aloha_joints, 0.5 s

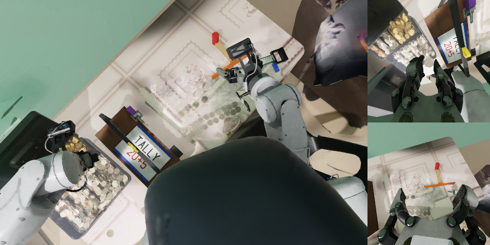R joints -88 -78 92 -127 -78 -4 65, 457 -245 246, 81 11 -58, 16 -99 4, 121. L joints 1 -6 1 -134 -4 48 -67, 295 291 258, 15 -2 -99, 0 -100 2, 21. Camera 190 20 1054, 15 -5 -99, -32 -95 0
[0.017, -0.110, 0.015, -2.340, -0.072, 0.846, -1.170, 0.17, -1.543, -1.368, 1.611, -2.222, -1.357, -0.063, 1.132, 1.00]

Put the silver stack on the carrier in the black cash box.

[0.069, -0.013, 0.060, -2.395, -0.063, 0.802, -1.090, 0.00, -1.543, -1.368, 1.611, -2.222, -1.357, -0.063, 1.132, 1.00]
